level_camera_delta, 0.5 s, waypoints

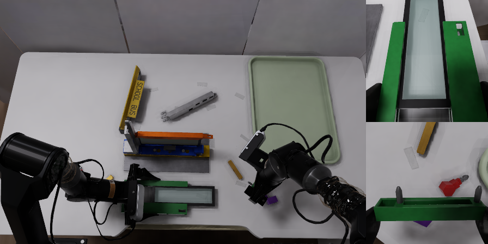R 225 847 169, 0 100 1, 61 0 80, 92. L -73 908 133, 79 61 -2, -3 2 -100, 93. Camera 929, 1 93 37, 100 -1 0

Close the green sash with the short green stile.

R420545462501433500459 L500500500500500500459
